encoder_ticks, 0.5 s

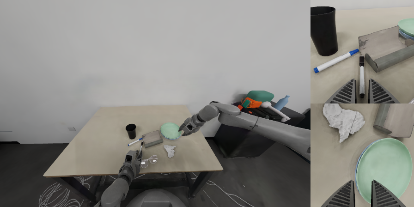R joints -9 -69 -56 -116 -20 -2 61, 533 -191 100, 31 26 -91, 70 59 40, 30. L joints 98 4 11 -132 4 27 3, 409 136 29, 84 -11 -53, -13 -99 0, 22. Base. Camera 49 24 676, 85 0 -53, 1 -100 1
1945,1260,1410,733,1821,2025,2746,30,3161,2090,2170,542,2090,2351,2085,22,0,0,2048

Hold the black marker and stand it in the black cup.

1945,1260,1410,733,1821,2025,2746,32,3157,2090,2170,559,2090,2339,2086,22,0,0,2048
